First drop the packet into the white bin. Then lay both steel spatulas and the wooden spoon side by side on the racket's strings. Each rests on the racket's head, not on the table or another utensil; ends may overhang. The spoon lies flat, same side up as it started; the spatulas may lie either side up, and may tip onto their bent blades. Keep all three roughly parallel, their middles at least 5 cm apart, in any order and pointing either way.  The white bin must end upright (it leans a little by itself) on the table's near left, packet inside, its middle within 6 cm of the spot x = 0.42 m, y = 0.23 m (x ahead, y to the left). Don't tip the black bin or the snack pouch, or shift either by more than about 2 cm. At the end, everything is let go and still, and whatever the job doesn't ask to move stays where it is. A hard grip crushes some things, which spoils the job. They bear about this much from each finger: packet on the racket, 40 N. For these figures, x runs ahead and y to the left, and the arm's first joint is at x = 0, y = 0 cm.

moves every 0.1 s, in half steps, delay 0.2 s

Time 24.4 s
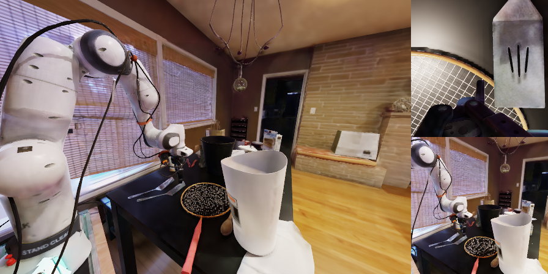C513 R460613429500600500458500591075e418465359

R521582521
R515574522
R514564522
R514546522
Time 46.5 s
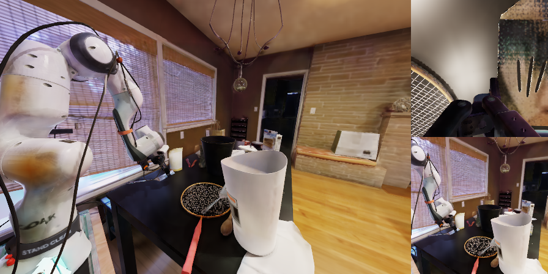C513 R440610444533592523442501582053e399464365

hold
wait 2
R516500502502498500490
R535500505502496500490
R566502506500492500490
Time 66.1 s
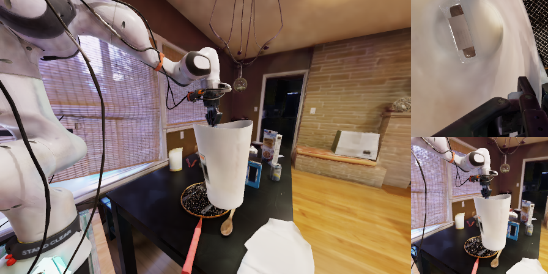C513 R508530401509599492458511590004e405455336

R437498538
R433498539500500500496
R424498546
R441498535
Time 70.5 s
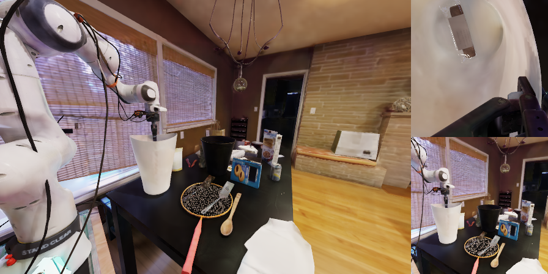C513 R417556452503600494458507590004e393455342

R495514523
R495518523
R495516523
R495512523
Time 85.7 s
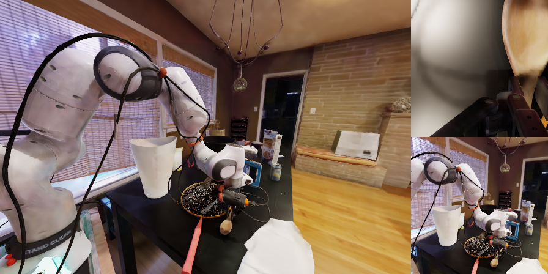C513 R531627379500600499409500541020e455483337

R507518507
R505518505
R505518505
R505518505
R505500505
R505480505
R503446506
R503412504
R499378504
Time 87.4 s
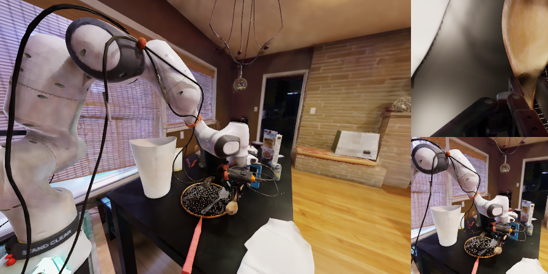C513 R535604381502600500409502541020e446473335

R473480496
R479478495
R483480496
R490484498
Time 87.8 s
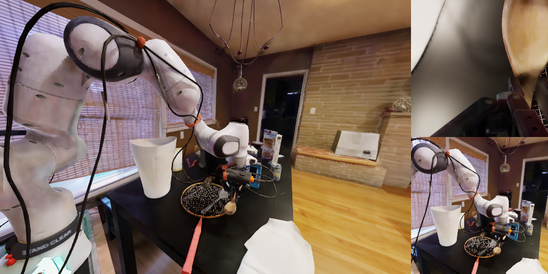C513 R533604380500600500409500541020e445472335

R494492499
hold
R502506500
R504506499
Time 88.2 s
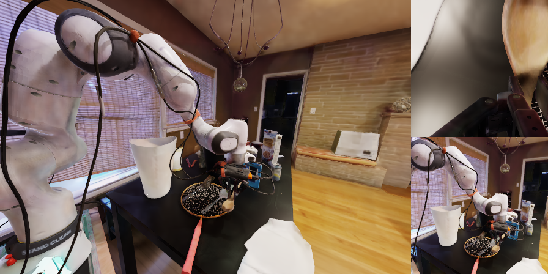C513 R531601380500600500409500541020e443471334

R506506501
R507504503
R507504503
R507504503
R507504503
R507504503
R507504503
R507504503
R507504503
R507502503
R507502503
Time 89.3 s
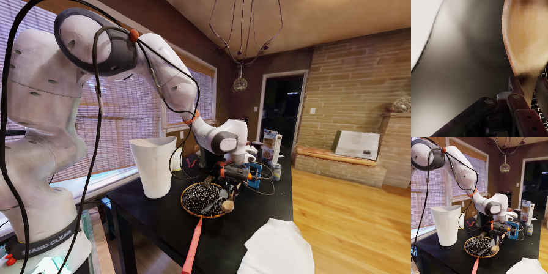C513 R531601380499600500409499542020e443471334

R505500503
R504500501
hold
hold
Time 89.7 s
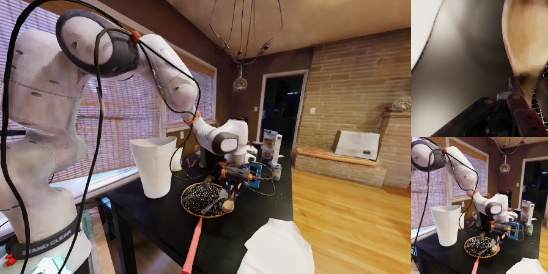C513 R532602380500600500409499542020e443471334

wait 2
R484500513500502500490
R469500525500506502490
R446500545500510502490
R426500558501516504490
R418498559501518504490
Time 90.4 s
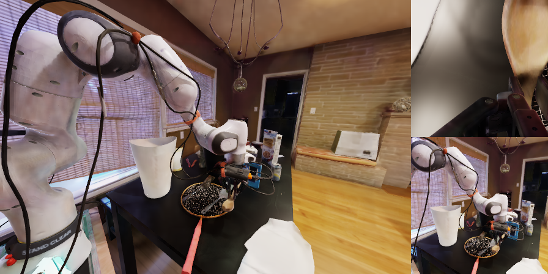C513 R529602384499600501410499543020e443471336

R412494558501520504490
R409488552500522502490
R407484551500522502490
R404486549500524502490
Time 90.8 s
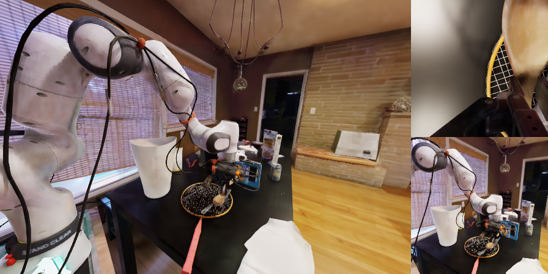C513 R521604394497600502412496548020e441470338

R404488549500524502490
R406490547500524502490
R411508542500522502490
R417526537500522502490
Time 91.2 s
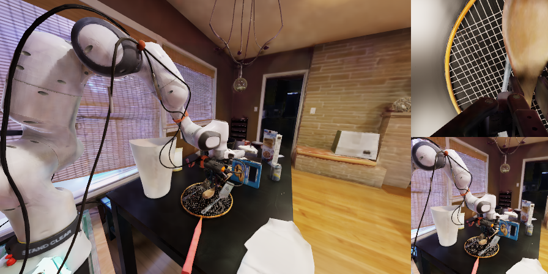C513 R510604404495600503417494556020e438469341

R438524520500516502490
R453542509500512500490
R468554503500508500490
R476552500500508500490
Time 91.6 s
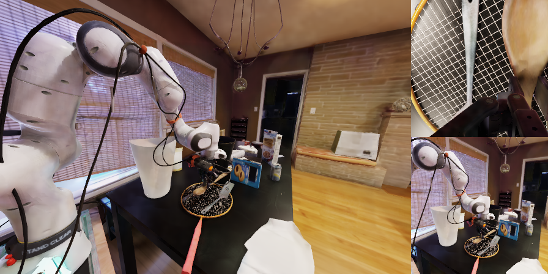C513 R501608410494600504421493561020e437469344

R483556496498506500490
R489552494
R493548493
R493542493
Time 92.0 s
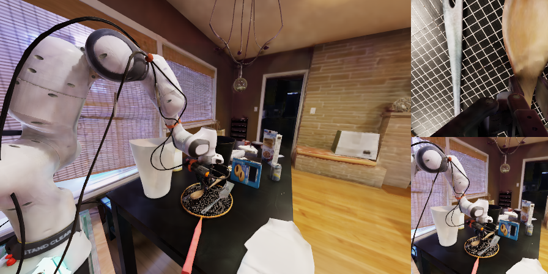C513 R498615411494600506422491562020e440471346

R495532495
R497524494
R497520496
R499518496
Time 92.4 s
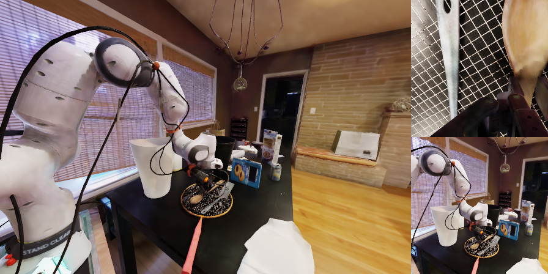C513 R497621411493600506422491562020e443474347

R499520496
R500522498
R500516498
R500512498
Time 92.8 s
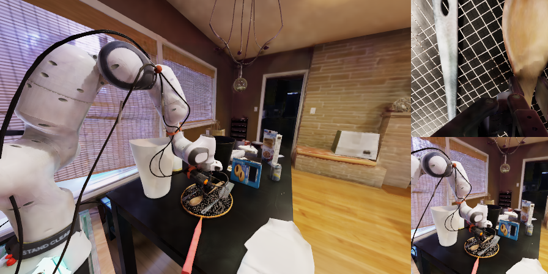C513 R497623410494600506422491562020e444475348

R502506498
R502502498496502499517
R501500496496502499517
R501502496496502499517
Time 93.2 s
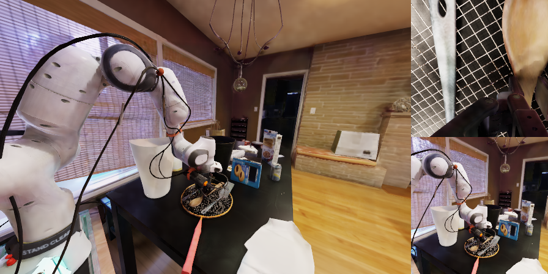C513 R497625411493600506422491562020e445476348

R499502496498502498509
R497502496
hold
hold
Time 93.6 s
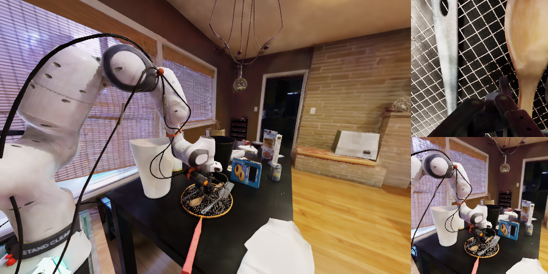C513 R497625411495600505423493563037e445476348

hold
hold
hold
hold
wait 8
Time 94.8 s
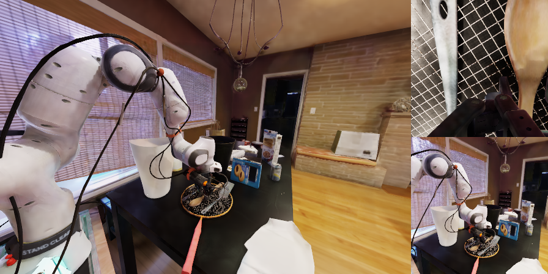C513 R497625410494600505423493563037e444476348

R502480500
R502462500
R500424498
R498392498
R491362491498500502506
R483346482499500504506
R474340474499500504520
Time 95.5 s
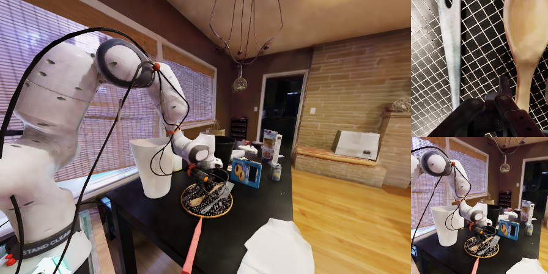C513 R499616412496600505423494564037e439472346

R466342465499498504516
R462346461499498504529
R457350460499496504521
R458360462499496504524
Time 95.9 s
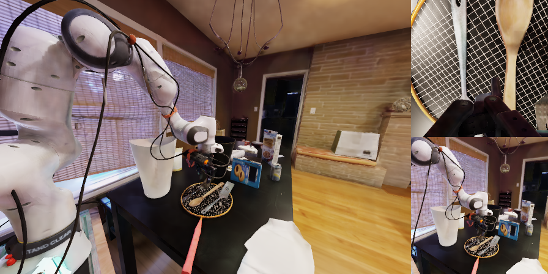C513 R498594409496600505424494564060e427463341

R460368464501496504515
R465396469501498504516
R468420477501498504510
R473452484
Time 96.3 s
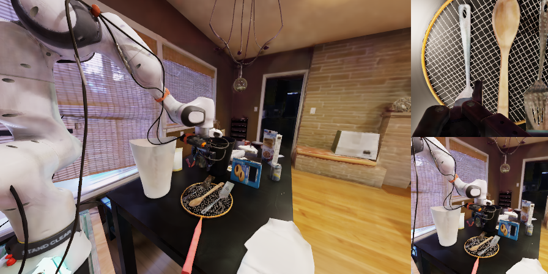C513 R495574405496600504424495565087e413456337

R476476491501496504500
R481490495503496506500
R484496498503496506500
R486494500503496506500
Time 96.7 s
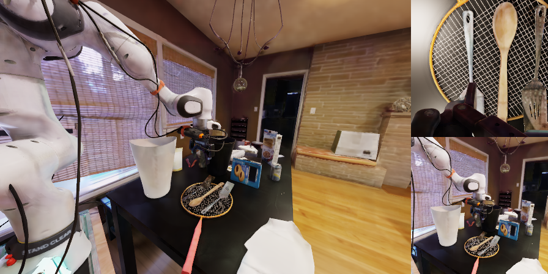C513 R494570403497600503424496565089e408455336

R486492500503496506500
R488492500
R492492499
R496494501
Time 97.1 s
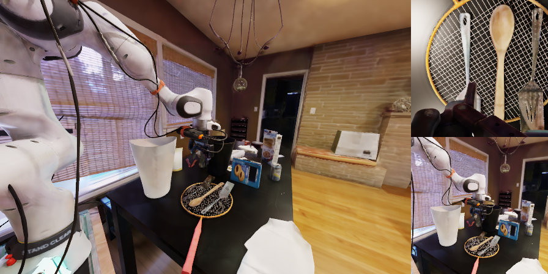C513 R493570403495600504423493564089e407455336

R498496500
hold
hold
hold
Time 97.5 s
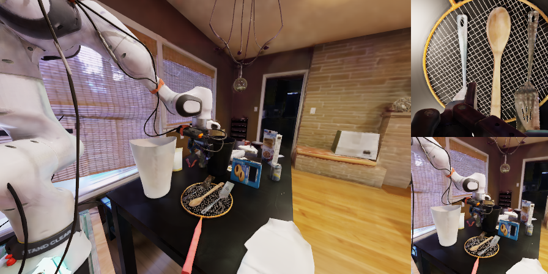C513 R492569403494600504423493563089e406455336

hold
hold
hold
hold
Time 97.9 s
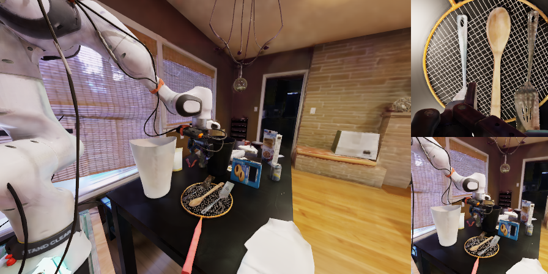C513 R492569403494600504423493563089e406455336

hold
hold
hold
hold
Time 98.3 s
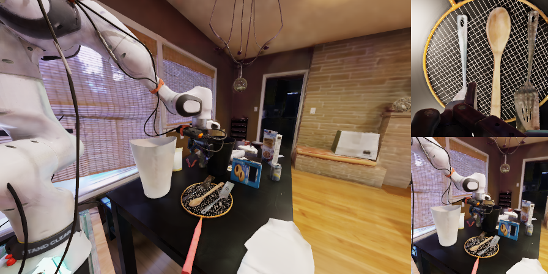C513 R492569403494600504423493563089e406455336

hold
hold
hold
hold
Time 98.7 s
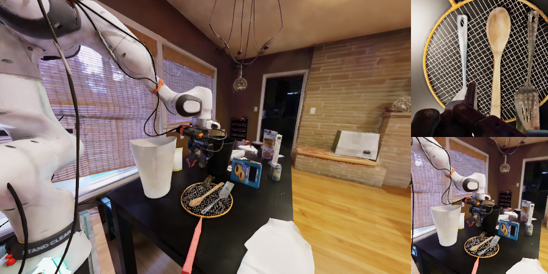C513 R492569403494600504423493563089e406455336

done
